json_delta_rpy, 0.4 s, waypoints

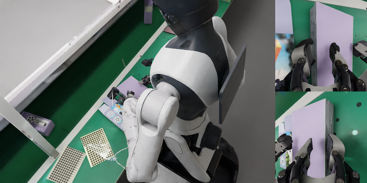R 276 -111 54, 71 31 -63, -16 -80 -57, 31. L 300 21 51, 55 -54 -63, -15 -81 57, 32. Camera -132 579 1148, 30 -47 -83, -84 -54 0

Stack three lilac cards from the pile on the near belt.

{"right": {"position": {"x": -2.0, "y": -4.7, "z": -1.9}, "rotation": {"roll": 0.3, "pitch": 0.2, "yaw": 0.1}}, "left": {"position": {"x": -0.9, "y": 4.0, "z": -0.6}, "rotation": {"roll": -0.3, "pitch": 0.2, "yaw": -0.2}}}
